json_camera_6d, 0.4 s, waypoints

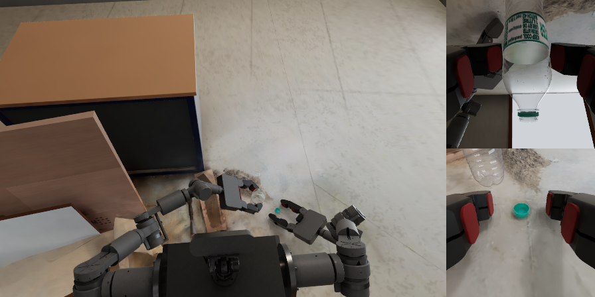R 338 381 1640, -63 -24 74, 68 -62 39, 106. L 199 288 1515, 74 26 63, -10 -88 47, 54. Camera 1619, -1 -53 -85
{"right": {"position": [0.338, 0.381, 1.640], "rotation": [-0.364, -0.749, -0.554, 0.682, -0.619, 0.389], "gripper": 0.106}, "left": {"position": [0.199, 0.288, 1.515], "rotation": [-0.671, 0.410, 0.618, -0.097, -0.875, 0.474], "gripper": 0.054}}

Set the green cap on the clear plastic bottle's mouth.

{"right": {"position": [0.341, 0.382, 1.639], "rotation": [-0.364, -0.750, -0.553, 0.684, -0.618, 0.388], "gripper": 0.099}, "left": {"position": [0.199, 0.288, 1.515], "rotation": [-0.671, 0.410, 0.619, -0.097, -0.875, 0.474], "gripper": 0.044}}
